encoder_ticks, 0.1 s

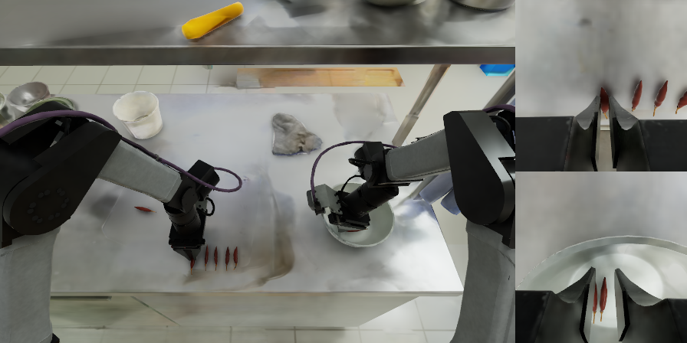R joints 7 130 68 -27 -27 -90, 348 -212 22, -5 45 -89, 99 12 0, 20. L joints -27 127 59 -23 0 -29, 253 152 15, -1 1 -100, 4 -100 -1, 8. Camera 23 -28 700, 58 4 -82, 7 -100 -1
2125,3531,2818,1736,1744,1026,20,1738,3497,2724,1785,2044,1714,8

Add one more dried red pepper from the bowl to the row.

2126,3538,2829,1739,1743,1017,21,1732,3504,2744,1782,2045,1714,6
